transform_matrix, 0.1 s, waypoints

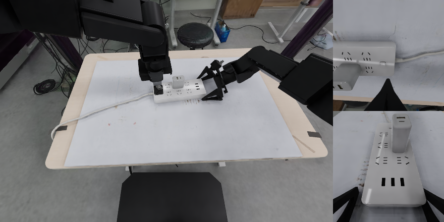R 583 -119 16, -13 83 -53, 99 15 -2, 99. L 561 66 86, 13 3 -99, -15 99 1, 0. Base. Camera 217 27 469, 50 0 -87, 0 -100 0
right matrix: -0.063 0.989 -0.133 0.583 0.531 0.147 0.835 -0.119 0.845 -0.018 -0.534 0.016; gripper: 0.099
left matrix: -0.981 -0.147 0.131 0.561 -0.144 0.989 0.029 0.066 -0.134 0.010 -0.991 0.086; gripper: 0.000
base: 0.000 0.000 0.000

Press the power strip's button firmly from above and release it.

right matrix: -0.070 0.991 -0.117 0.590 0.531 0.136 0.836 -0.143 0.845 -0.004 -0.535 0.034; gripper: 0.100
left matrix: -0.983 -0.135 0.126 0.557 -0.134 0.991 0.020 0.088 -0.128 0.002 -0.992 0.108
base: -0.001 0.000 0.000
